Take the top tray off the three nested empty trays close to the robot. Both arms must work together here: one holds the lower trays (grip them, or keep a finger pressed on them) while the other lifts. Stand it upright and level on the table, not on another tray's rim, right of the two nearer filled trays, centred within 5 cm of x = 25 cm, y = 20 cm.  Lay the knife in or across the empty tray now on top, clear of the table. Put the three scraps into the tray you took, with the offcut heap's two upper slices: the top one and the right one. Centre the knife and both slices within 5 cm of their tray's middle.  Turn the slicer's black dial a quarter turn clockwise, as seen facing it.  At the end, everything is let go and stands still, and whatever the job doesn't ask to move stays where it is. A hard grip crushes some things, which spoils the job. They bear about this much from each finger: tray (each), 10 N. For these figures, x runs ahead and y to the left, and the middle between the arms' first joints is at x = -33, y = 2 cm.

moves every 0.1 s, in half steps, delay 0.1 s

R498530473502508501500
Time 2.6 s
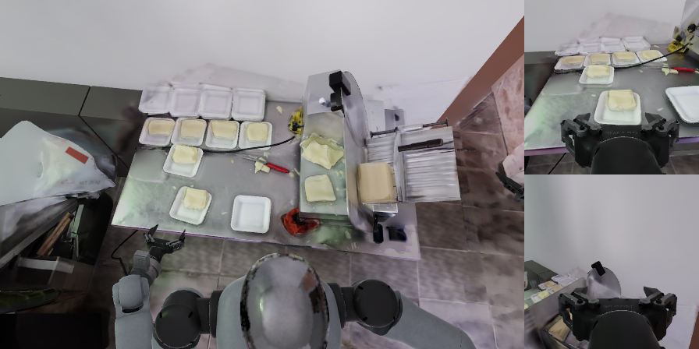C567 R650678336449526582585500553102e638707210 L418792323515557581598501482102e429745174

R497558446504514502500
R496584418506522502500
R490596411506524502500e387528371
R483606408505524504500e370522377
R480616413500524504500
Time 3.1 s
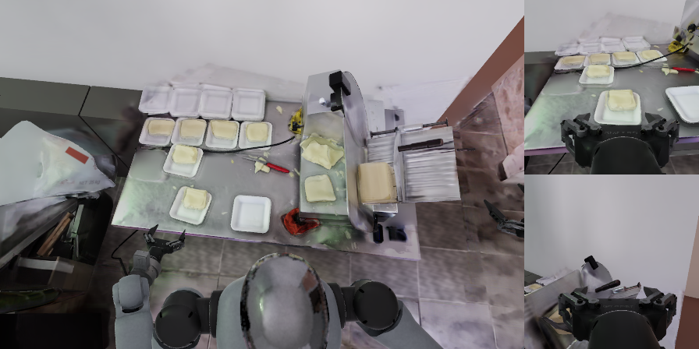C567 R649698317465521592593499536102e619716189 L418792323515557581598501482102e429745174

R468614428505522498500
R461616438508522492500
R447618456507518483500
R440618468507514473500
R430614481508512471500
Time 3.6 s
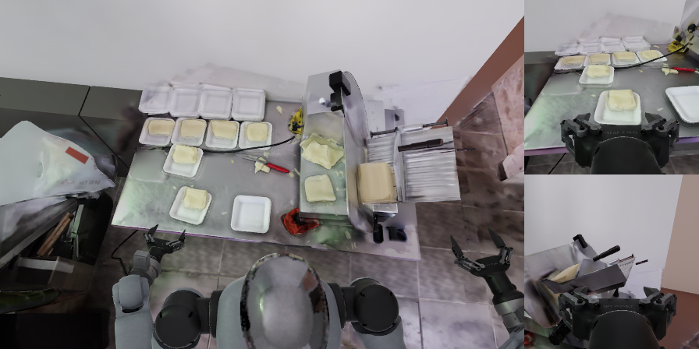C567 R640729303485519597597484518102e586726173 L418792323515557581598501482102e429745174

R429614489507512473500
R424612494509512473500
R426610495509512473500
R413634485500512474500e502308464
R404632490502512475500e506410492
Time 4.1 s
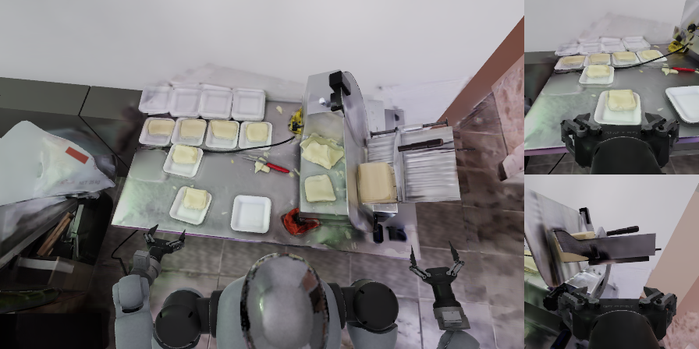C567 R625758300503515599589454504102e566718168 L418792323515557581598501482102e429745174

R408608506508506477489
R410596518511502479489
R421584527514502478480e508572508
R423576532514500478486e512578514
R440558529511498485485
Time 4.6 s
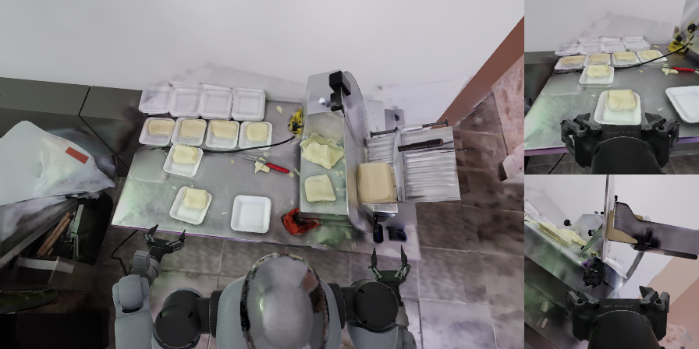C567 R603782305508504600574432497082e566719168 L418792323515557581598501482102e429745174

R456544522508498491492
R480522511505500493495e506524507
R495508502e513502501
hold
hold
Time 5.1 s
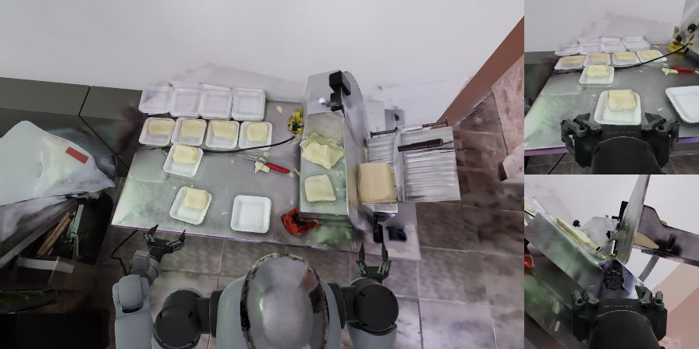C567 R598788308507500600570429495074e568728170 L418792323515557581598501482102e429745174

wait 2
R502502527
R504502552
R501496559502500501494e565526515
R500496552502500501494e579518514
R495498543500498500495
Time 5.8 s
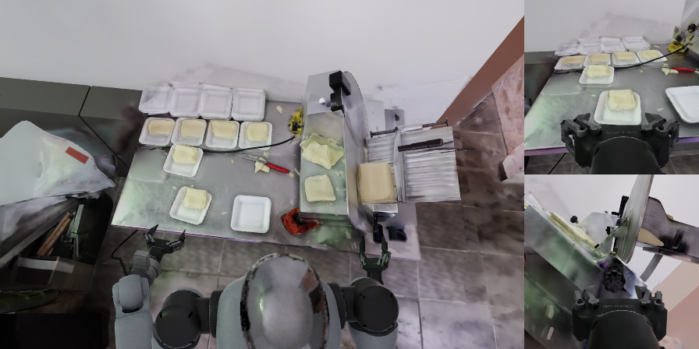C567 R599789317508501600570429495070e575732172 L418792323515557581598501482102e429745174

R497496538
R498496521502498501469e541506511
R499496508502498501470e536496507
R497502501500498500479
R500502500500500500490
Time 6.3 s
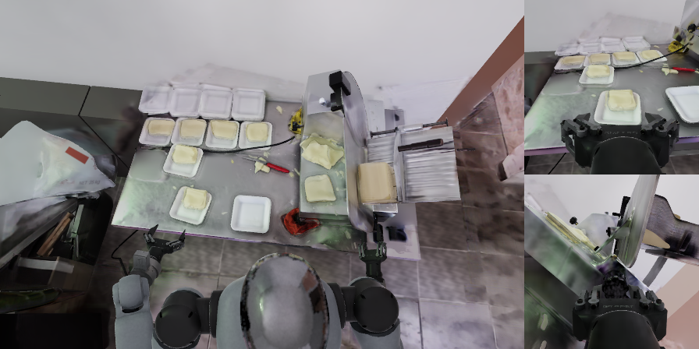C567 R599788322507500600570429495049e585734175 L418792323515557581598501482102e429745174

R500502500500500500490
R500502500500500500490
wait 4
R500502500501500529490
R500502500503500558490
R500502500503500569490e582472518
R500502500504500571490e588470522
R498502499503498573490
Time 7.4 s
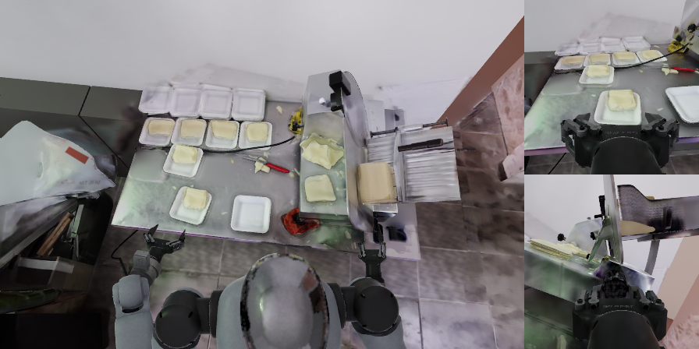C567 R599788322508500600596471492049e595731177 L418792323515557581598501482102e429745174

R500502500505498574490
R500502500506498572490e546488520
R498502499504498571490e529492514
R500502500504500571490
R500502500503500573490
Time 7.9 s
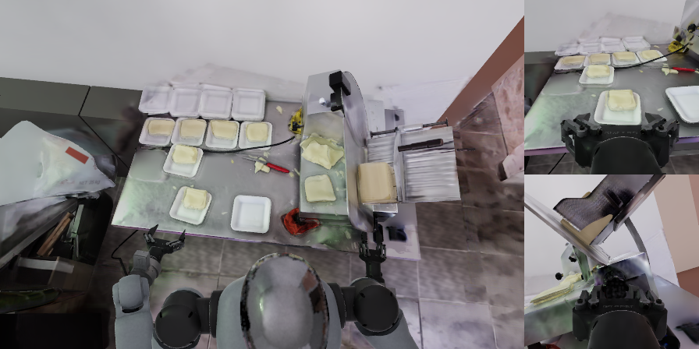C567 R599788322507500600591541493049e608727182 L418792323515557581598501482102e429745174

R498502499504500562490e493502497
R498502499502500551490e459514478
R500502500502500527490
R500502500499500506490
hold
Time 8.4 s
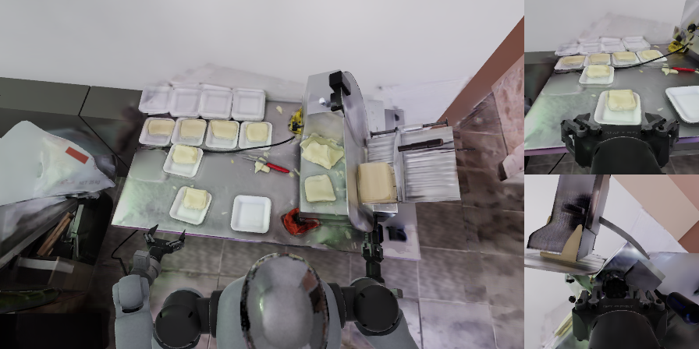C567 R599788322507500600571570495049e608727182 L418792323515557581598501482102e429745174

hold
R500502500499500502520
R500502500499500502520
R500498500500500500515
hold
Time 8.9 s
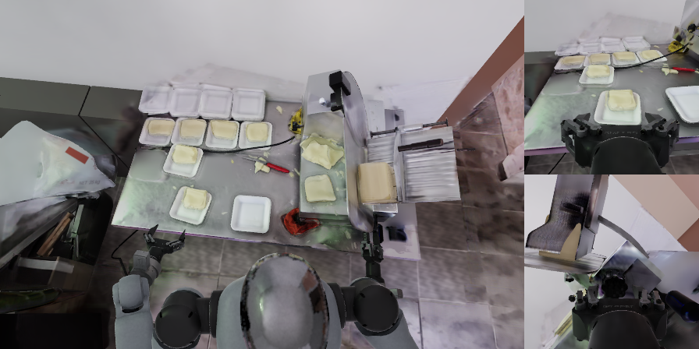C567 R599789322507501600571571495067e608727182 L418792323515557581598501482102e429745174

hold
hold
hold
R498500469500500489500
R496500438499500478500
R482506431499496462500e420474453 Le476476494
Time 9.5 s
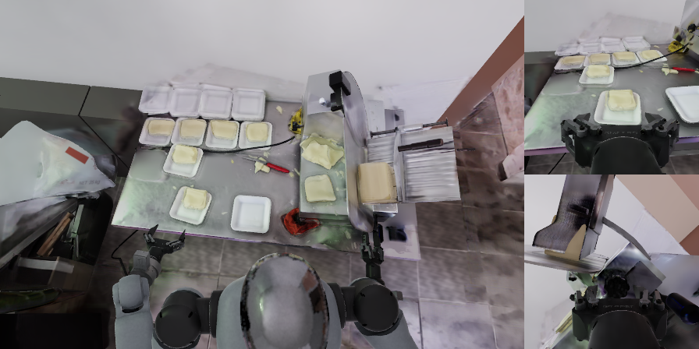C567 R598788316507500600576565495067e604726180 L418792323515557581598501482102e428745174

R467506440499490452500e399488450 Le470468494
R454506465502482440492 L501504498
R435504490504472430492
R429502502505470426488e424528485
R429500504507470427492e418528484 Le471468496
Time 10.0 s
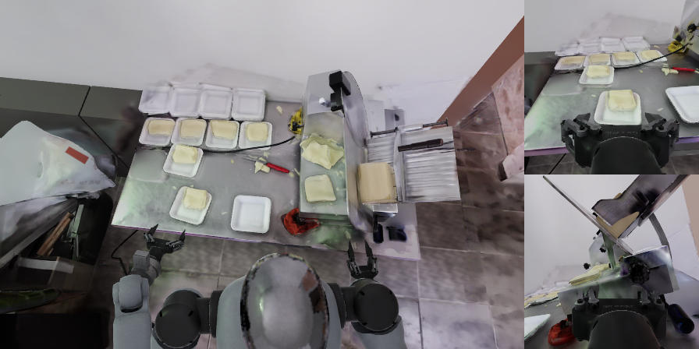C567 R581789308483500599598511517058e588724173 L418792323515557581598501481102e425742174

R430498507507472427489 L526510496490494478486e464476504
R427496508507470427492 L555524489479490458486
R426498510507470427489e462506497 L566522493477490453475
R427500512509470428493e475502498 L565520495477488451483e446486520
R413506511511462433490 L563524494476486450475e413450520
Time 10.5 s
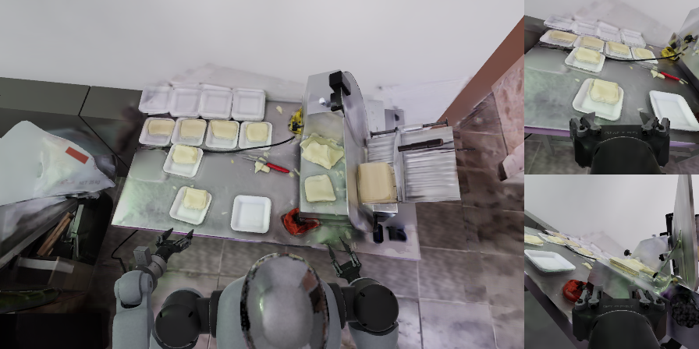C567 R560792309459517590572446543043e573729171 L431795322529561574593464492076e419742177

R407512515516456437493 L563536485473490451483
R402520517520450439490e524550519 L563534485473490451475
R398526520519450441493e556552526 L559532488473488451483e444480528
R393528517518446442490 L559532488473488451475e452488530
R393528517518446442493 L558536486471488451483
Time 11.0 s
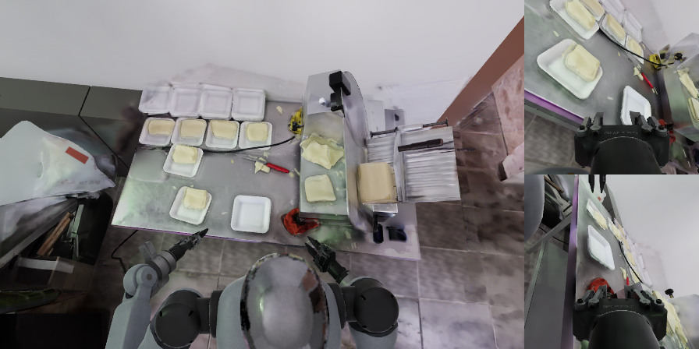C567 R535802311438538569506415552029e578741177 L449801320552557564566426513041e404737184

R400530520518448442486e598574566 L556538491472488453475
R402528521520448443489e622584591 L553538492470488452482e456500538
R412532517505464467493 L547544503482492471489e443490547
R423534523492488494500 L539554510490498493500
R448540526488502503500e514560565 L537546516494500498500
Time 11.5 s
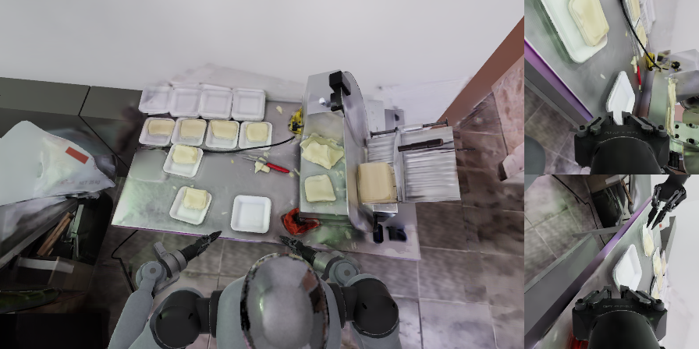C567 R514812316436558551458419541016e592759192 L463810321564549559539413530016e397740192

R462538523486504507500e527544559 L528540521e464508550
R482528507491500501500 L511530509e463490536
R494510504 L502516496
L496508494
L495506496
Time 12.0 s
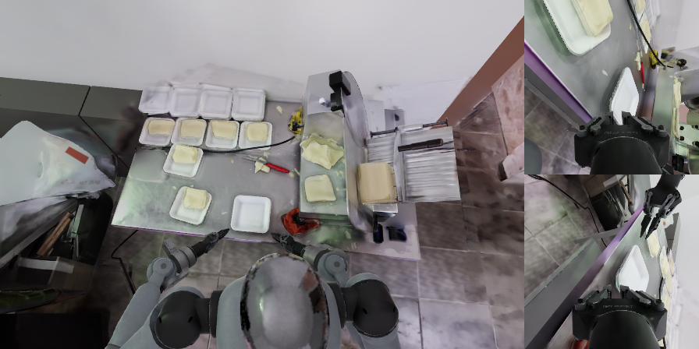C567 R509817319436559549462420547016e593766200 L467814324565548559538412530016e393743199

L495508496
L495508496
L498506495
L500504496
hold
